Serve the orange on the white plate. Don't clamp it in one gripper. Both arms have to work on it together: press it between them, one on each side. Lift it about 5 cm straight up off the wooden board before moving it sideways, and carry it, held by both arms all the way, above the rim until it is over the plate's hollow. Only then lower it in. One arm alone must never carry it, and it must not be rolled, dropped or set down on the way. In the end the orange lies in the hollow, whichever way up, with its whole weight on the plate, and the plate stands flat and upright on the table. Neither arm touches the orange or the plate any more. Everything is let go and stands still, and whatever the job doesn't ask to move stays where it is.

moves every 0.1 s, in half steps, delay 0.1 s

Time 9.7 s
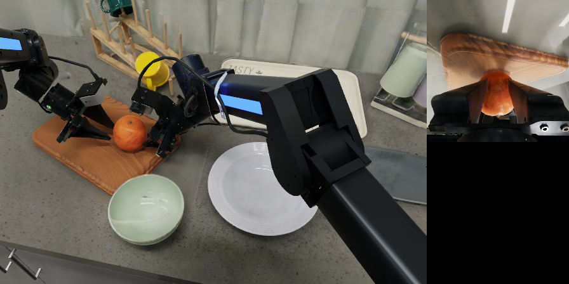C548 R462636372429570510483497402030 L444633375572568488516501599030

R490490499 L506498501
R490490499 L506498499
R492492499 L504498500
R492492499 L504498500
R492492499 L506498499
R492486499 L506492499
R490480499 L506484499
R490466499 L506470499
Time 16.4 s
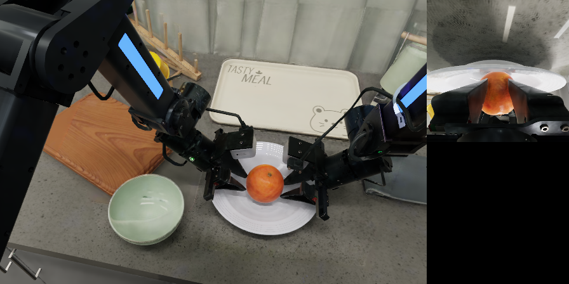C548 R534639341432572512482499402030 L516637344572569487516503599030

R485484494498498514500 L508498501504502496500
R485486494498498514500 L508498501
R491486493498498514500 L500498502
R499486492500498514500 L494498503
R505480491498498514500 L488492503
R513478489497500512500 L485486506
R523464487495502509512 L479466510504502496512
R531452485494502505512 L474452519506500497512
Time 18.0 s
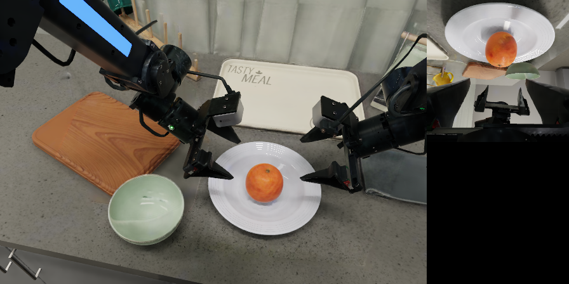C548 R539615342425565514484503401085 L510616343574565482520504598086

R518514478487504495500 L481506526509494507500
R518514478487504495500 L481506526509494507500
R514512484489504495500 L484506522509496507500
R509508491494502497500 L492504515506498503500
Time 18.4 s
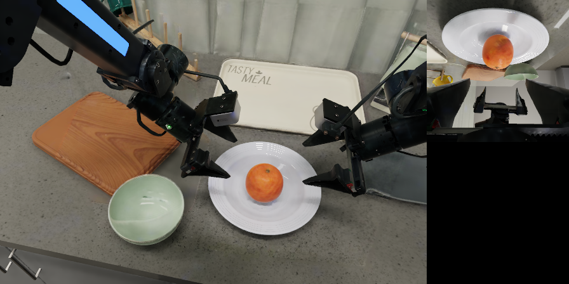C548 R541616340426566513483500401085 L508616344573566484518504598086

R505504493 L497500510
R504502496 L499500506
hold
hold
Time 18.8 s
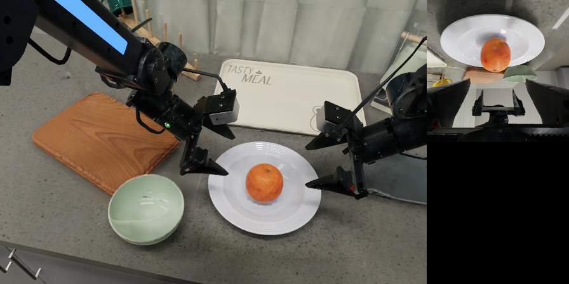C548 R541617339427567512483498402085 L508616346573567486517501598086

hold
hold
hold
hold
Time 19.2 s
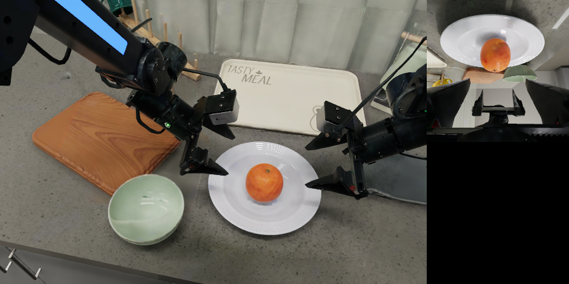C548 R541617339427567512483498402085 L508616346573567486517501598086

hold
hold
hold
hold
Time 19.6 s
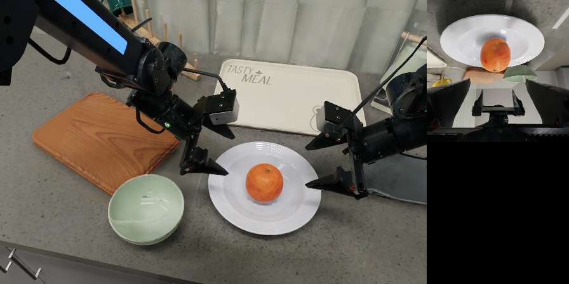C548 R541617339427567512483498402085 L508616346573567486517501598086

hold
hold
hold
hold
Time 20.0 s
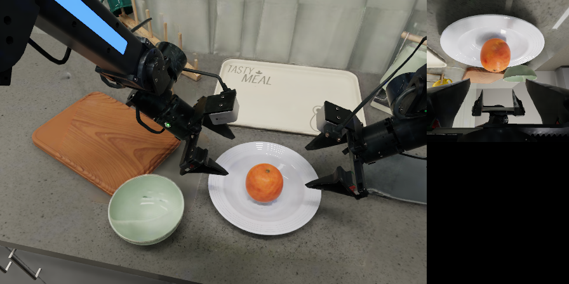C548 R541617339427567512483498402085 L507616346573567486517501598086

done
